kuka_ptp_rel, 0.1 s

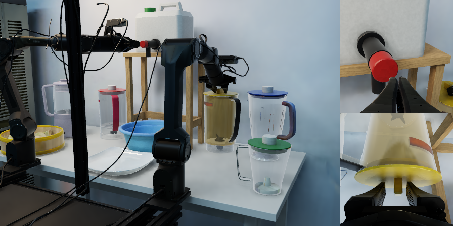R joints 3 98 -83 -2 29 2, 499 -258 255, 77 5 -63, -7 100 -1, 36. L joints -61 76 -69 -85 -41 84, 311 17 436, 94 -34 0, -34 -94 0, 0. Camera -817 -725 421, 87 46 -18, 47 -88 -1

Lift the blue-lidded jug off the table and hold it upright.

R: PTP_REL {A1 -1.27, A2 -1.19, A3 -0.81, A4 1.74, A5 2.75, A6 -2.46}
R: GRIP(36.9)
